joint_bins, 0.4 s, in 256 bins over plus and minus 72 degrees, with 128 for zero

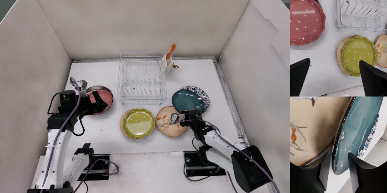R joints 20 56 9 6 8 -71, 258 -275 46, 75 11 -65, 66 -10 74, 35. L joints -2 47 53 -45 17 -15, 236 242 234, 73 -31 -61, -7 -92 39, 90. Camera -163 12 968, 52 -1 -86, -3 -100 -1

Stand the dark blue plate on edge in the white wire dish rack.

128 128 128 128 128 128 84 128 128 128 128 128 128 255
